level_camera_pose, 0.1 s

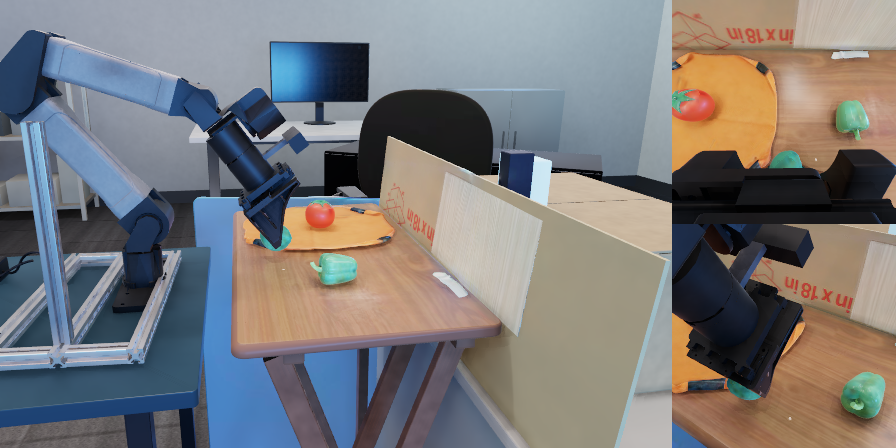R -105 280 890, 58 81 12, 19 0 -98, 43. Camera 317, 0 28 96, 100 -1 0
R474570472558581512519500402043

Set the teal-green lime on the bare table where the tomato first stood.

R474572472559580511519500402028
